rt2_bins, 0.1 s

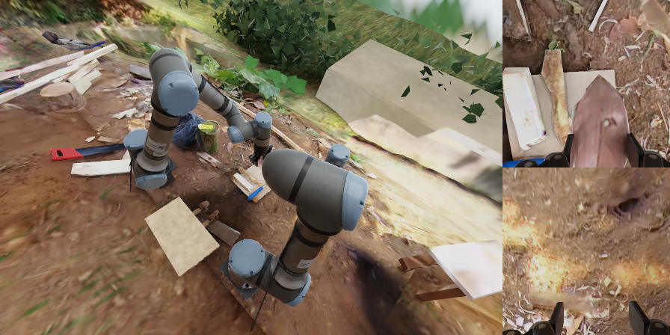R 491 -312 178, -1 0 -100, -100 -9 1, 66. L 419 16 130, -6 -4 -100, 100 -8 -5, 53. Camera -111 -463 1264, 36 37 -86, 72 -70 0

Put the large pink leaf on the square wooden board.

0 128 128 128 128 128 128 63 128 128 124 128 128 128 216
